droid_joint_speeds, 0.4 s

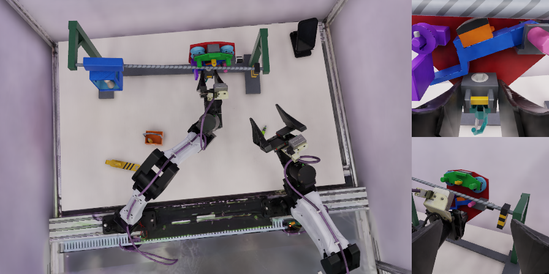R joints 19 40 25 40 -4 1, 282 -193 365, 83 36 43, 40 -92 1, 86. L joints -48 127 83 66 -45 23, 484 -42 244, 97 -2 25, 1 -99 -11, 38. Camera 40 21 1391, 19 -3 -98, -10 -99 1

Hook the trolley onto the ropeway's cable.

[0.00, 0.00, 0.00, 0.00, 0.00, 0.00, 0.00, 0.00, 0.00, -0.01, 0.02, 0.02, 0.01, 1.00]
